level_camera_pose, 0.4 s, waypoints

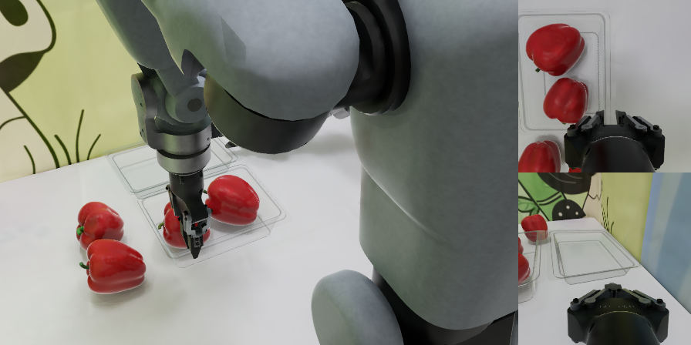R -63 736 1009, -88 46 -8, -10 0 100, 0. L -105 695 675, 0 100 0, 46 0 -89, 21. Camera 761, 0 63 78, 100 0 0
R484684502412546492490500600000 L474674419500600500546500411021

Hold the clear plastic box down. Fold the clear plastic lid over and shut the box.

R481679501412546491490500600000 L474674419500600500546500411015
